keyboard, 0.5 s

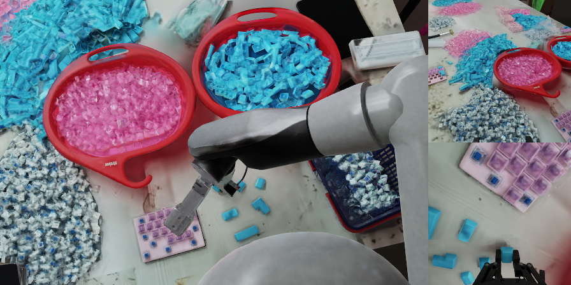R 10 1044 215, 0 100 1, -78 -1 62, 17. L -403 804 32, 13 60 79, 99 -2 -15, 69. Camera 1072, 0 96 29, 100 0 0

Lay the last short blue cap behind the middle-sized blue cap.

R> f2 w1 x3
